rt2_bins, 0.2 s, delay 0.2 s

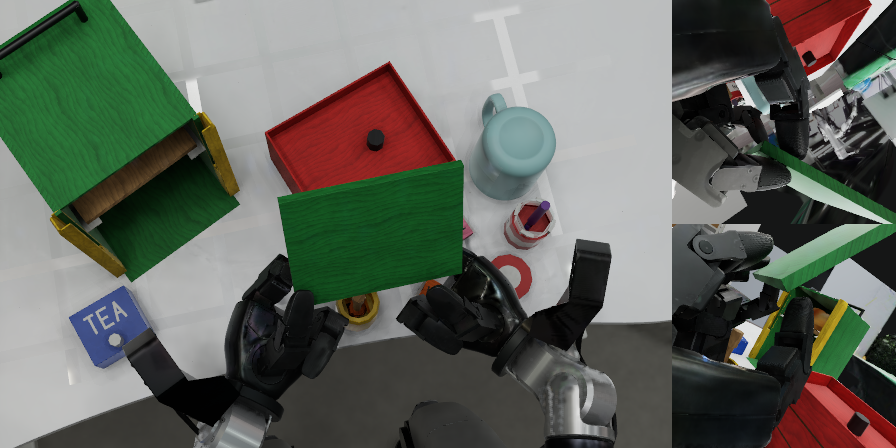R 252 -64 165, 21 60 77, 90 20 -40, 38, tips -9 64 130, -7 111 129, -47 46 60. L 255 42 183, 22 -63 74, -90 15 40, 8, tips 4 -77 124, 4 -91 131, -43 -44 60. Camera 124 45 951, 23 -5 -97, -20 -98 0

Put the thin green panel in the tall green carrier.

0 128 128 128 128 129 127 255 129 134 127 130 122 127 128 128 128 128 128 128 128 128 128 255 128 128 128 128 128 128 128 128 128
